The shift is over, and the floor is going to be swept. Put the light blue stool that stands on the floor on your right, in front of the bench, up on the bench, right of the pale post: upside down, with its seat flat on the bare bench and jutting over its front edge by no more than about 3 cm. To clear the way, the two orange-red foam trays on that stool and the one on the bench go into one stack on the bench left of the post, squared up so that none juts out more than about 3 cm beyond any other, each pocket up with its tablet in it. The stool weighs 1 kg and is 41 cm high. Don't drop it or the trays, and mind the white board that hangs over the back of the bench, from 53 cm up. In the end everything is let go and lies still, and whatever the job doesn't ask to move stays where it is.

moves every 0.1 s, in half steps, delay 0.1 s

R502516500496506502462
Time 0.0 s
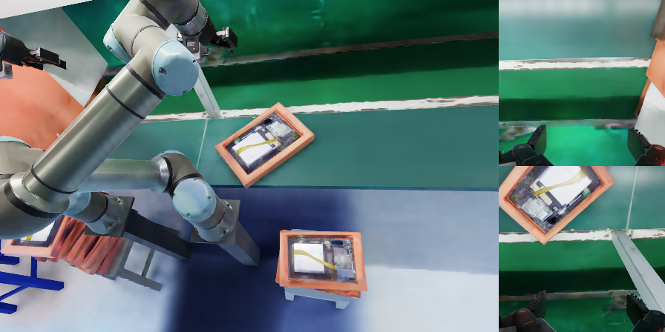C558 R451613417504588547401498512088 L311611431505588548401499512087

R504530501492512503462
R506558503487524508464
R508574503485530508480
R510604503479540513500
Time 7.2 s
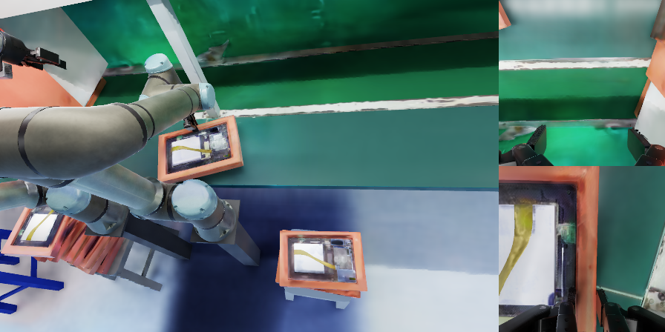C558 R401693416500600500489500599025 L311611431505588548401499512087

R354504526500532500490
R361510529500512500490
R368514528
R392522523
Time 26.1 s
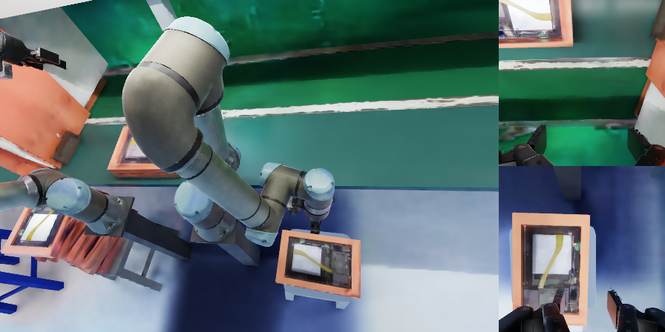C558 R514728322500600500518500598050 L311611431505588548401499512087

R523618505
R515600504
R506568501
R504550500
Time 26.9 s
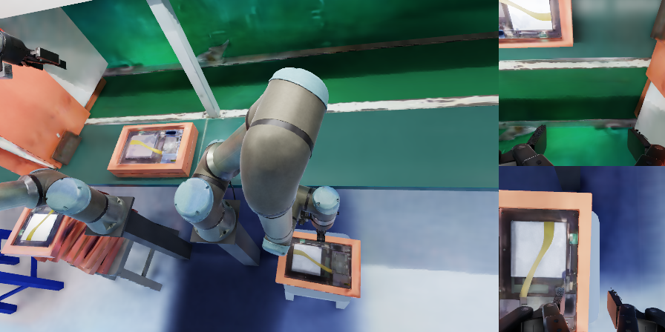C558 R519754323500600500518500598050 L311611431505588548401499512087

R502514500
R502528500
R502554500
R500568500
R500588500
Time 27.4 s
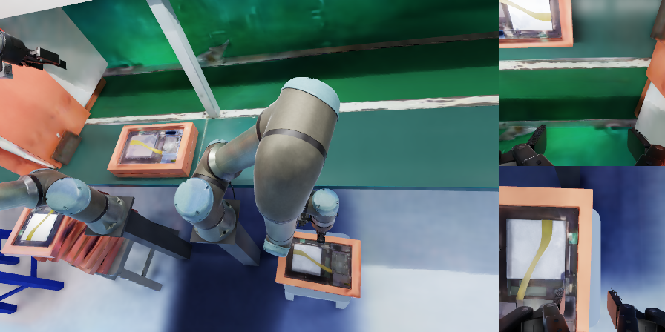C558 R519760323500600500518500598050 L311611431505588548401499512087

R500598500
R502596500
R502586500
R502562500
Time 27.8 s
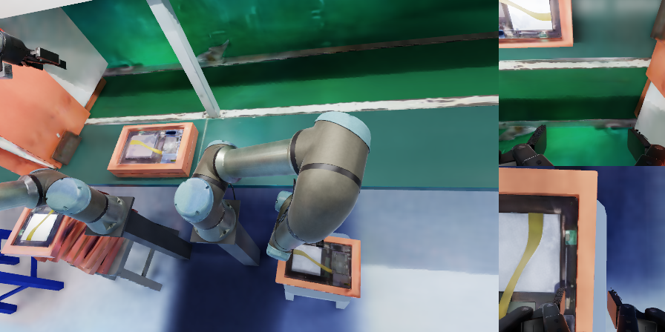C558 R519777323500600500518500598050 L311611431505588548401499512087

R500548500
R500532500
R500526500
R500514500
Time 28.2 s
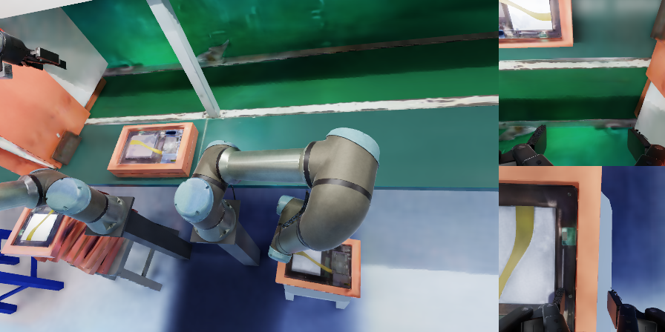C558 R519785323500600500518500598050 L311611431505588548401499512087

R500506500
hold
hold
R502500500500500500460
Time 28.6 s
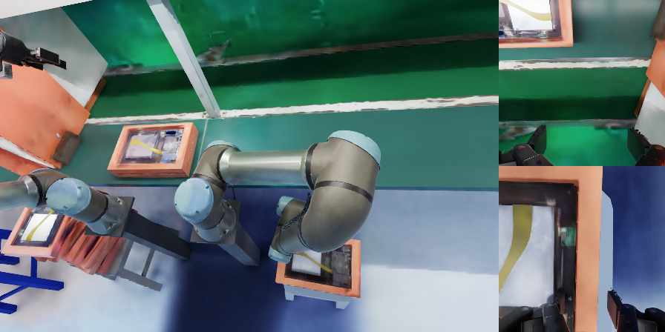C558 R519786323500600500518500598050 L311611431505588548401499512087

R502500500500500500460
R500500500500500500460
R500500500500500500467
R500500500500500500475
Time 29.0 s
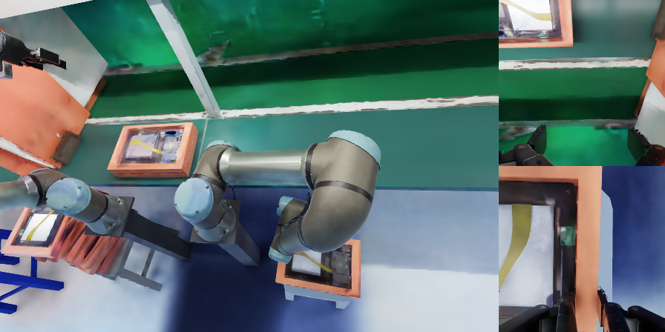C558 R519786323500600500518500598025 L311611431505588548401499512087

R500500500500500500475
R500500500500500500475
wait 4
R500488500
R500476500
R500458500
R500452500
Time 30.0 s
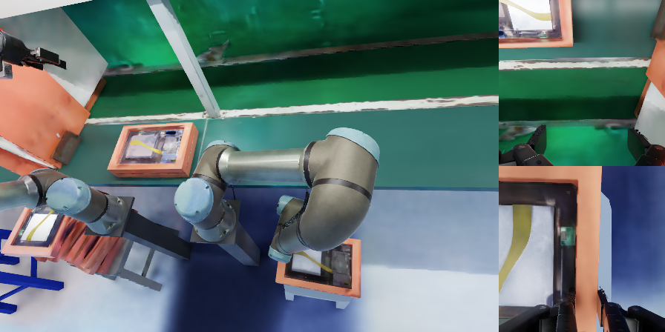C558 R519784323500600500518500598025 L311611431505588548401499512087

R500456500
R500468500
R500484500
R500492500
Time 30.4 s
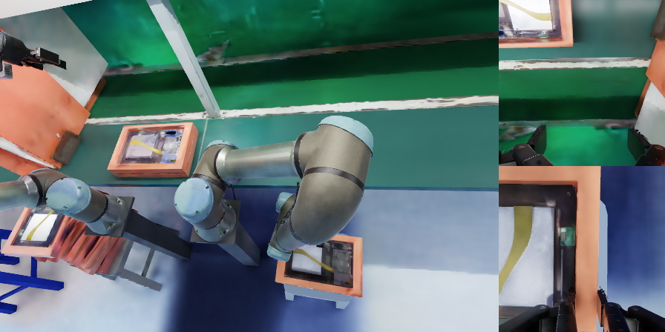C558 R519777323500600500518500598025 L311611431505588548401499512087

hold
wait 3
R500482500
R500466500
R500434500
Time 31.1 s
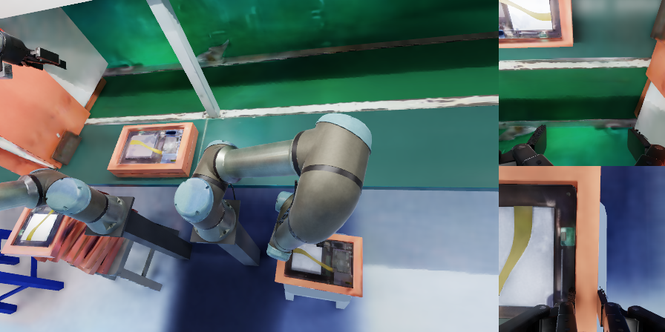C558 R519775323500600500518500598025 L311611431505588548401499512087

R500416500
R498384500
R496366500
R490348503
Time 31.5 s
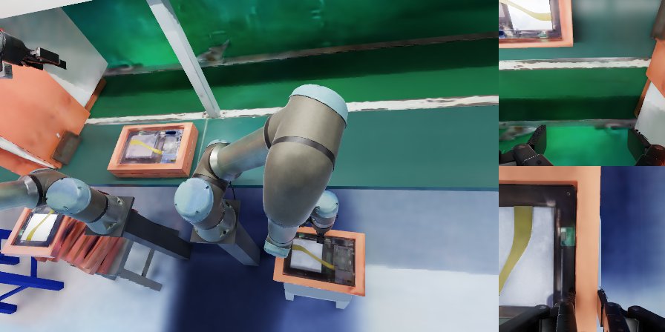C558 R519758323500600500518500598025 L311611431505588548401499512087

R489344505
R485344512
R484344518
R480348535500498500490
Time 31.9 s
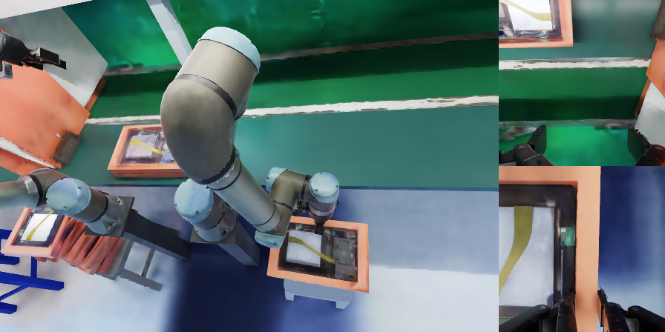C558 R516730324500600500518500598025 L311611431505588548401499512087

R480352547
R479364571500496500490
R477372588
R471394610500496500490
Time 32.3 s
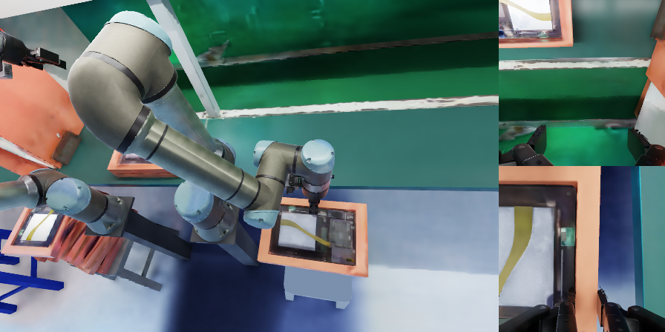C558 R512704335500600500516500599025 L311611431505588548401499512087

R467408621500496498490
R460432634
R459440640500496498490
R451456643
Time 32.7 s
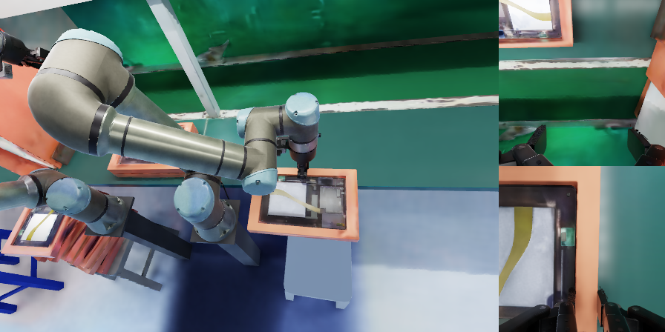C558 R505688357500600500514500599025 L311611431505588548401499512087

R447464642500496500490
R435474639
R428478638500496500490
R413482632
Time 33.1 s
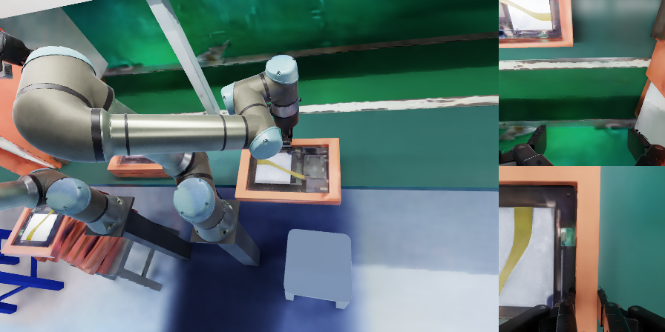C558 R494682383500600500512500599025 L311611431505588548401499512087

R406484624500496500490
R391486610
R381486601500496500490
R366486577
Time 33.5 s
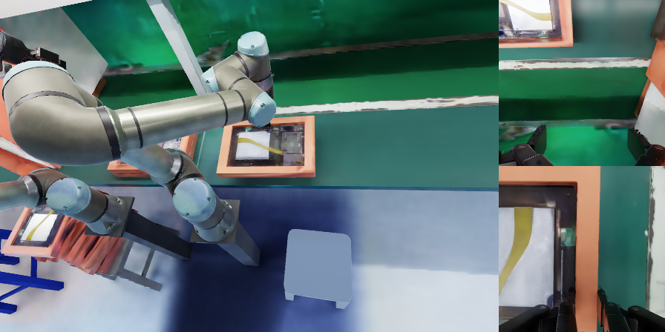C558 R476680405500600500510500600025 L311611431505588548401499512087

R358486562
R349486535
R345486519
R343486503
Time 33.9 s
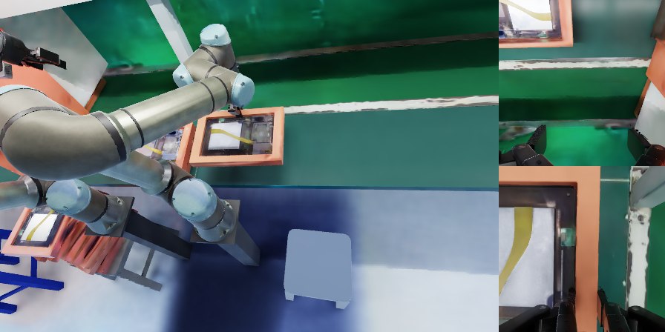C558 R450677415500600500509500600025 L311611431505588548401499512087

R342488497
R342492493
R342492493
R341496499
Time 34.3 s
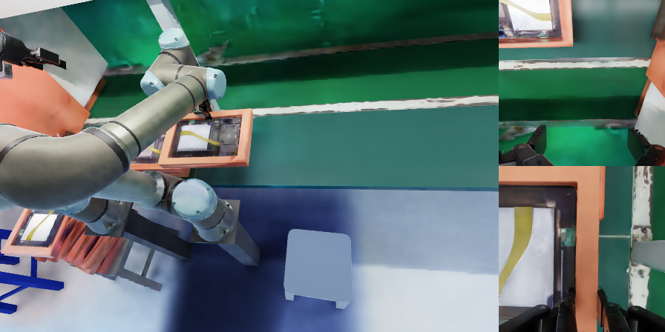C558 R421675414500600500509500600025 L311611431505588548401499512087

R341498505
R343504515
R343506521
R349512533
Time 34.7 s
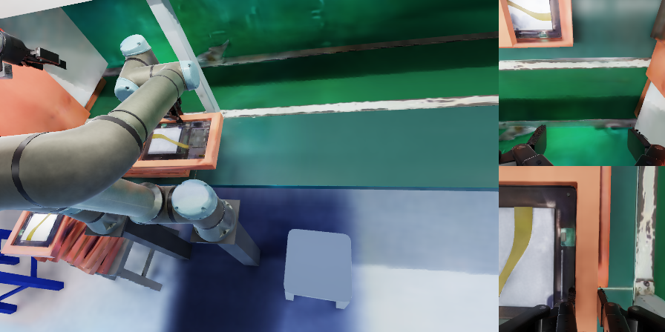C558 R392675415500600500509500600025 L311611431505588548401499512087

R355516536
R378524537
R397526533
R430530525
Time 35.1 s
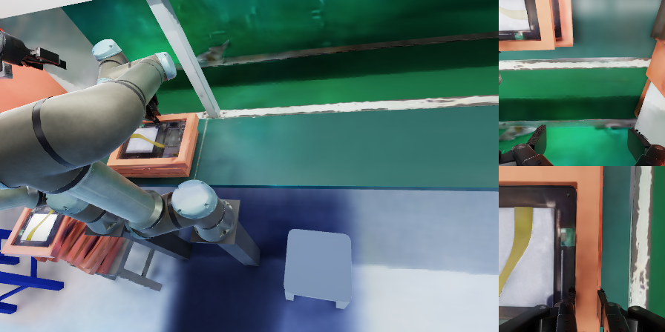C558 R367679421500600500509500600025 L311611431505588548401499512087

R448528519
R473526511
R483522508
R495514505
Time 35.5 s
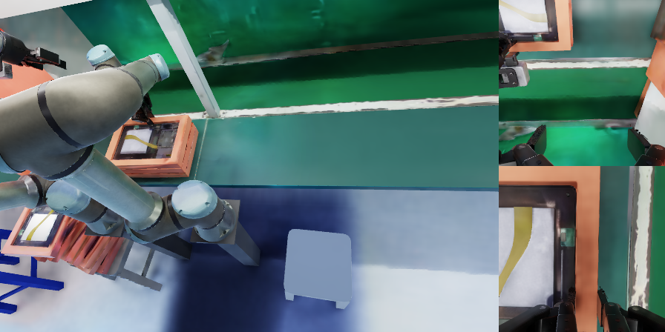C558 R359684424500600500509500600025 L311611431505588548401499512087

R498508500
hold
hold
hold
R500502500500500500540
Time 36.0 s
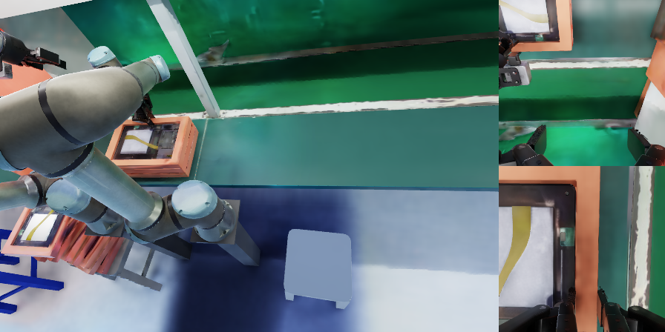C558 R358685425500600500509500600025 L311611431505588548401499512087

R500500500500500500540
R500500500500500500540
R498500500500500500540
R502484498500500500528
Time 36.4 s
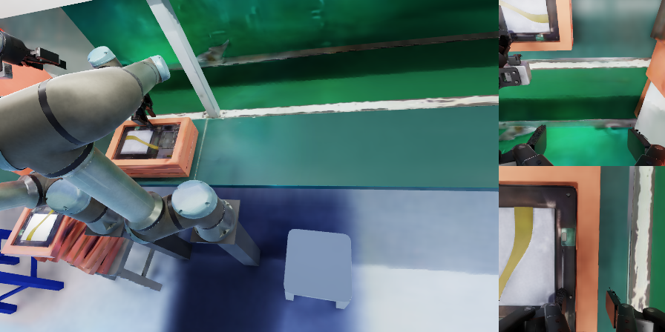C558 R358685424500600500509500600047 L311611431505588548401499512087

R506466497500500500515
R531446486
R554440477
R593446456
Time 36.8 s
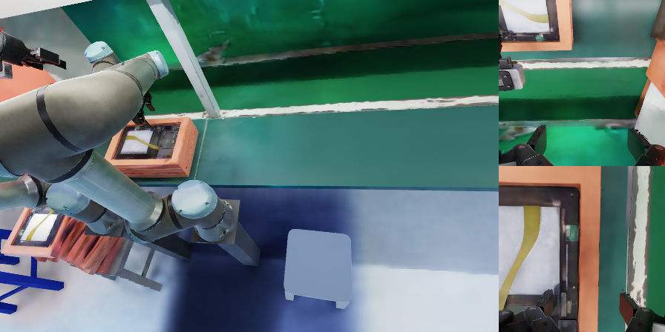C558 R362679423500600500509500600075 L311611431505588548401499512087

R616456445
R645470430
R656478424
R665490417
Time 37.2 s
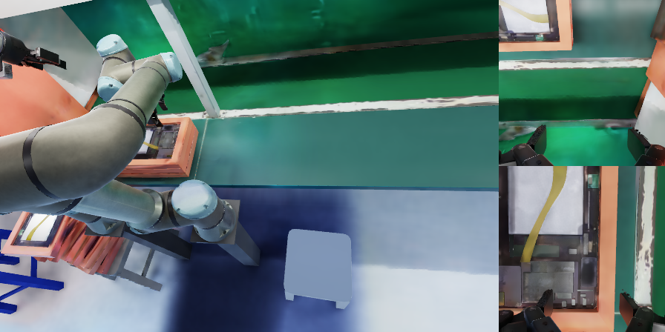C558 R383671412500600500509500600075 L311611431505588548401499512087

R663494415
R663498413
R662500411
R662504410
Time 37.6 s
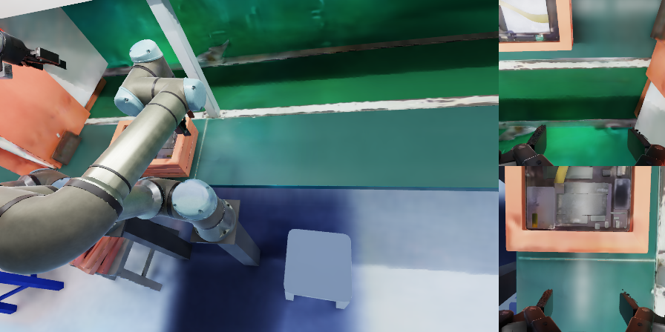C558 R413670397500600500509500600075 L311611431505588548401499512087

R662508406
R657512402
R655516398504500500500
R650522395514500498500
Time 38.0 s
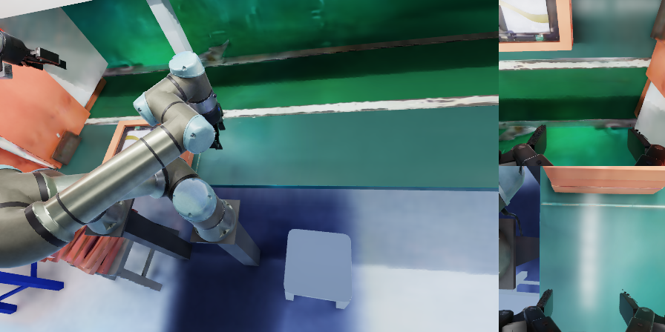C558 R443672380500600501509499600075 L311611431505588548401499512087

R646528393524500497500
R632532395534502496500
R586524427528502497500
R587526423534502494500
